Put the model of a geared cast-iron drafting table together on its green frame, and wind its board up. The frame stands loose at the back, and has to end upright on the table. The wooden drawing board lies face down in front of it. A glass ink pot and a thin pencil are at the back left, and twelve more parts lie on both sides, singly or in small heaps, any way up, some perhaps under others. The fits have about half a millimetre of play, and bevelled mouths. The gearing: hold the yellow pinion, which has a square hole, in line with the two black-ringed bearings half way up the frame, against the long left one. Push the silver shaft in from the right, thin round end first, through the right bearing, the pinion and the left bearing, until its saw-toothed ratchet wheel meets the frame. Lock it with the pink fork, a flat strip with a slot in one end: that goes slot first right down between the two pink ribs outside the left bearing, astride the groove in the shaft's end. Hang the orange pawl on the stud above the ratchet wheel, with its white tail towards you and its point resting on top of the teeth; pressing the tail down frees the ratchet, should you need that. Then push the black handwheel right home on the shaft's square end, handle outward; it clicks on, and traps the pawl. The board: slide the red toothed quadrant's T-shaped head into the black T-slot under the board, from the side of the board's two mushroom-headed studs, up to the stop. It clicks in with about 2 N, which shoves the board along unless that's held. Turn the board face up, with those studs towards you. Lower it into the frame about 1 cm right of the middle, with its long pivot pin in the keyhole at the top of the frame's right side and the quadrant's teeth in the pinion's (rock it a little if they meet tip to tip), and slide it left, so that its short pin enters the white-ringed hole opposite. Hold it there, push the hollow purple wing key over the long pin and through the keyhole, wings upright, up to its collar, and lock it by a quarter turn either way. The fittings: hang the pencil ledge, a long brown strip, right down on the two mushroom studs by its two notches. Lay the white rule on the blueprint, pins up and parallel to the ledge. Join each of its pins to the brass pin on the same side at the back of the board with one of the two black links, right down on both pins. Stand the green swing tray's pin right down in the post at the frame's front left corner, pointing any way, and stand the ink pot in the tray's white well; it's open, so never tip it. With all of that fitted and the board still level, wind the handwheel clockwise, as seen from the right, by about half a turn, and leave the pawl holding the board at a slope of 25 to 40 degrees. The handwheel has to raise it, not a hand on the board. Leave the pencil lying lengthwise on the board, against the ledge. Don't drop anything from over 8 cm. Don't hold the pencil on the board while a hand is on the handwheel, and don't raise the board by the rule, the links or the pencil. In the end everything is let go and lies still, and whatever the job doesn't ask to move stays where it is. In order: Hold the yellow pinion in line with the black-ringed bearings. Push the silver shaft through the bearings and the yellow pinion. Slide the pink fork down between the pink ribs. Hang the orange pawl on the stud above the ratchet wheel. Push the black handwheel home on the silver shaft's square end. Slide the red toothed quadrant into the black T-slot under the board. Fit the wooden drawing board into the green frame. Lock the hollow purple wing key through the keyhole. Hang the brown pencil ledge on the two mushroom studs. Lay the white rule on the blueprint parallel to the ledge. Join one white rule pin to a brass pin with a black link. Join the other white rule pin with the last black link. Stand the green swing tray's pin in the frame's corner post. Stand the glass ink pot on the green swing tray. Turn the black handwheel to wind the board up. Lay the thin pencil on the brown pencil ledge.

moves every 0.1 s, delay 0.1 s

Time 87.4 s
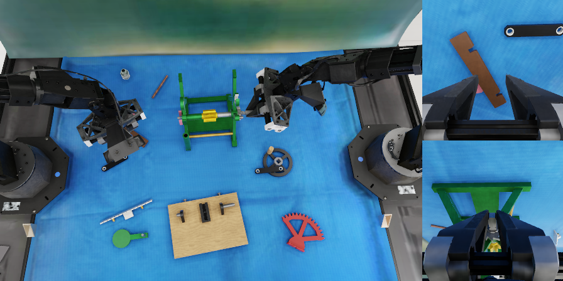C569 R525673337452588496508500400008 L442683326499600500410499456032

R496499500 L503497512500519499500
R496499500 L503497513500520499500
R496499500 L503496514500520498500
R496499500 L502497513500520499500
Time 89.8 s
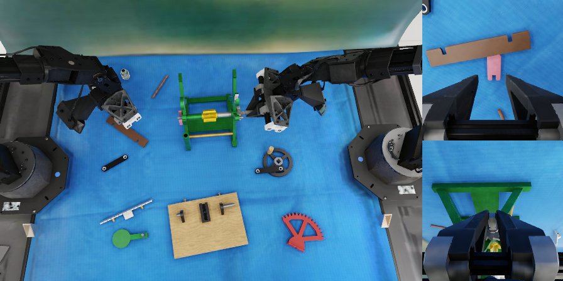C569 R525673337452588496508500400008 L441683339499600499431500573032

R496499500 L500498503
R496499500
R496499500
R496499500
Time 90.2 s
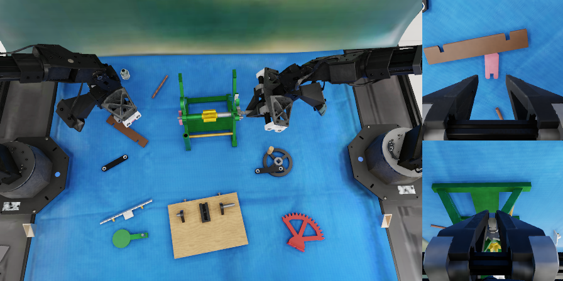C569 R525673337452588496508500400008 L441682340500600499431500572032

R496499500
R496499500
R496499500
R496499500
R496499500
R496499499
R496499500 L500509499
R496499500 L500516499
R496499500 L499517498
R496499500 L496518496
R496499500 L496518496
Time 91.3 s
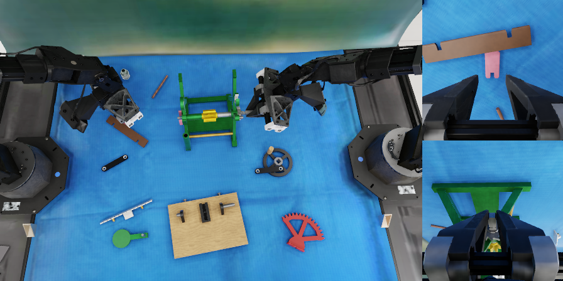C569 R525673337452588496508500400008 L442685340501600501431500572032

R496499500 L496517496
R496499499 L496515495
R496499500 L496514495
R496499500 L496513495
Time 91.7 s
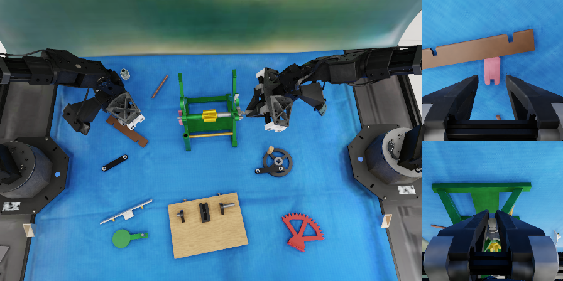C569 R525673337452588496508500400008 L442689341501600501431500572032

R496499500 L496514495
R496499500 L496514495
R496499500 L496512495
R496499500 L495508495
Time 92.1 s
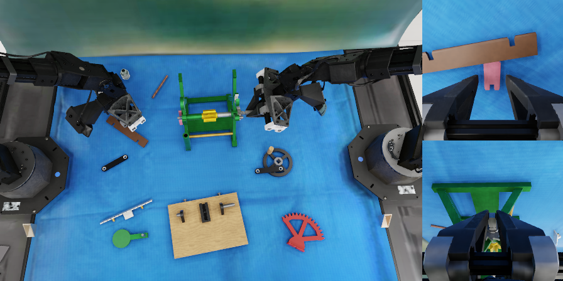C569 R525673337452588496508500400008 L442692341501600501431500572032

R496499500 L495506495
R496499500 L495506494
R496499500 L496505494
R496499500 L496505495
R496499500 L497504496
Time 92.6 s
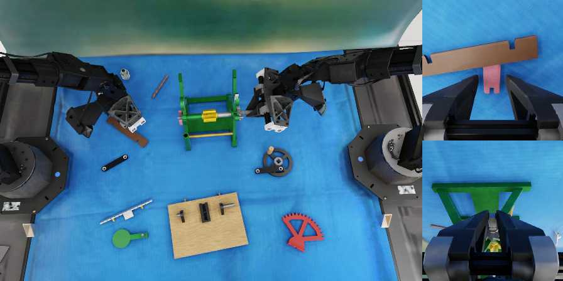C569 R525673337452588496508500400008 L442693340500600500431500572032

R496499500 L498503497
R496499500 L499501498
R496499500
R496499500
R496499500
R496499500
R496499500
R496499499
R496499500
R496499500 L500501499500500500476
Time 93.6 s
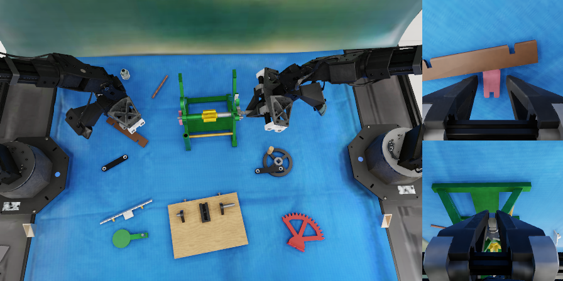C569 R525673337452588496508500400008 L441693340500600500431500572033

R496499500 L500500499500500500476
R496499499 L500500499500500500487
R496499500 L500500499500500500491
R496499500 L500500499500500500491
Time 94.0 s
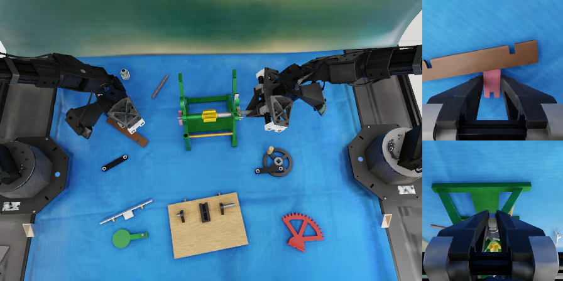C569 R525673337452588496508500400008 L441693340500600500431500572019

R496499500 L501500500500500500491
R496499500 L504496502
R496499500 L507492504
R496499500 L507480504
R496499500 L507468506
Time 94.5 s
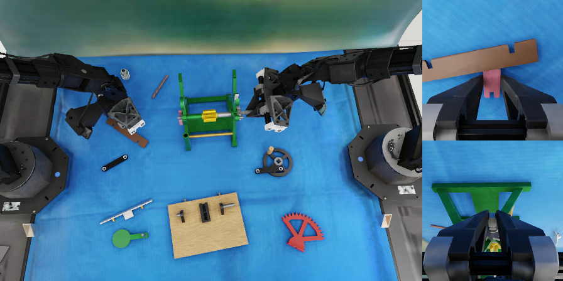C569 R525673337452588496508500400008 L442692339498600498431500573019

R496499499 L506464506502499498490
R496499500 L506465507502499497490
R496499500 L505476506502499498490
R496499500 L505485507
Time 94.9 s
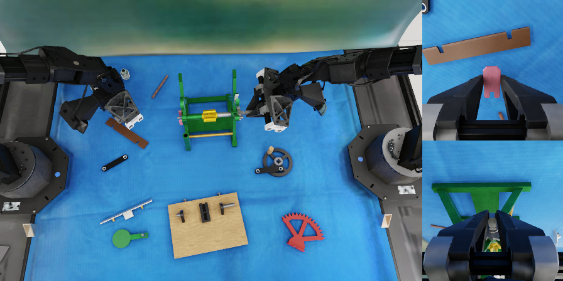C569 R525673337452588496508500400008 L442683339498600498431500572019

R496499500 L505491507502500498490
R496499500 L505492507502500497490
R496499500 L505492507502500497490
R496499500 L504493507502500498490
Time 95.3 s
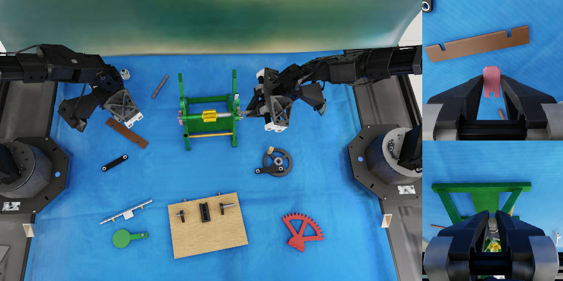C569 R525673337452588496508500400008 L442682339498600498431500572019

R496499500 L504494506
R496499500 L502497504
R496499500 L500498503
R496499500 L500499502
